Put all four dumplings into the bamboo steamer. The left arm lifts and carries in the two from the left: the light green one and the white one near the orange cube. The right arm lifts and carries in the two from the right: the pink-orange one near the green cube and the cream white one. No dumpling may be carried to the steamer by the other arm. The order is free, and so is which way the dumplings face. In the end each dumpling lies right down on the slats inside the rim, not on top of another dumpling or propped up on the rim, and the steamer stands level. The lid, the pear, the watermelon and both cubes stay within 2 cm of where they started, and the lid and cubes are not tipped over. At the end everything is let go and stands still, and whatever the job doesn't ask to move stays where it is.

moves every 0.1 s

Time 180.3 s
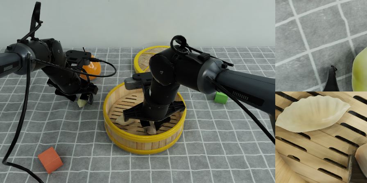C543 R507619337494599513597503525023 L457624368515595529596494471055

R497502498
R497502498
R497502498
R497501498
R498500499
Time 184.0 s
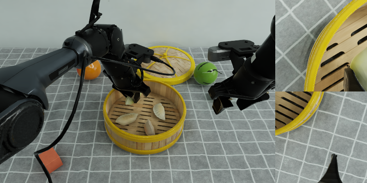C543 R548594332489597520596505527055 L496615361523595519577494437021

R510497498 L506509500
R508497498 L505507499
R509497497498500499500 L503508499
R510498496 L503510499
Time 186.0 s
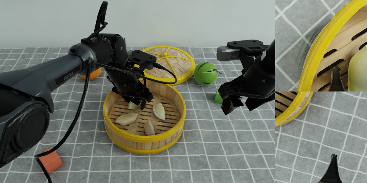C543 R552593331490598517596505527055 L498620361524595519576494436051

L500495500500500500508
L497485499
L495475497
L484461493
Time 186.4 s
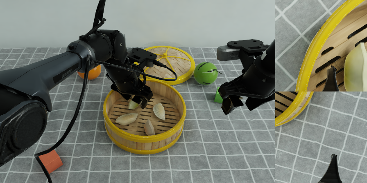C543 R552593331490598517596505527055 L498616360524595519576493435055

L473452491
L460454487
L451461483
L451474482
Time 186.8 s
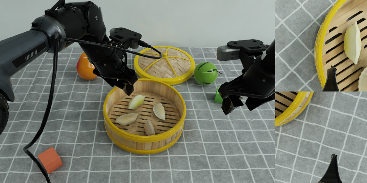C543 R552593331490598517596505527055 L487600356525594521576494435055

L454481483
L460487485
L462490485
L465493485
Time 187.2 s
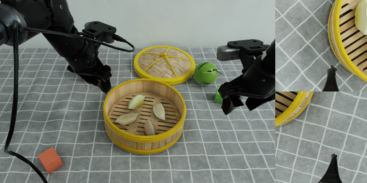C543 R552593331490598517596505527055 L474595352525595521576494435055

L468494487
L473496489
L481497492
L485498492
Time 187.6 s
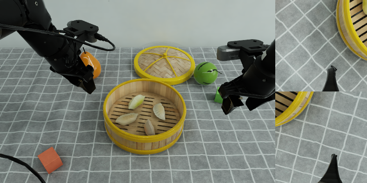C543 R552593331490598517596505527055 L466593349525594521576494435055

L486499492
L487500493
L487500494
L488500494
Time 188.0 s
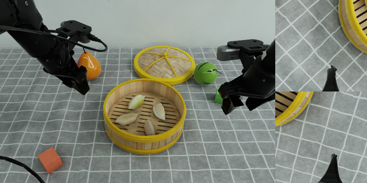C543 R552593331490598517596505527055 L462593348525594521576494435055

L489499494
L489499494
L491500494
L494501495
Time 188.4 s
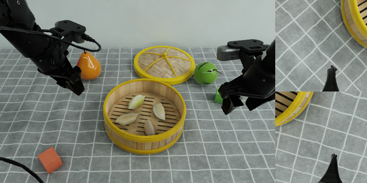C543 R552593331490598517596505527055 L460593347525594521576494435055

L496501496
L497500497
L497500497
L497500497
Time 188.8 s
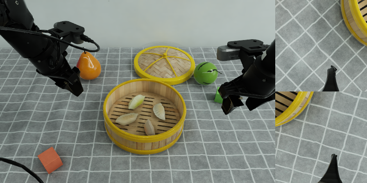C543 R552593331490598517596505527055 L459593346525595520576493435055

L499500498
hold
hold
hold
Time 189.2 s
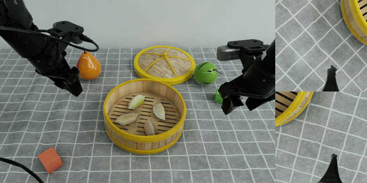C543 R552593331490598517596505527055 L459593346525595520576493435055

hold
hold
hold
hold
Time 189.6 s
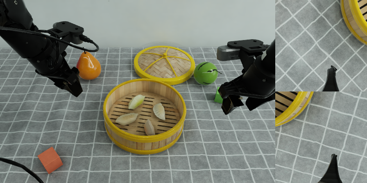C543 R552593331490598517596505527055 L459593346525595519576493435055

hold
hold
hold
hold
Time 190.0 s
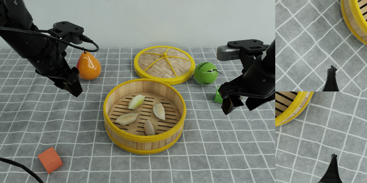C543 R552593331490598517596505527055 L459593346525595519576493435055

done
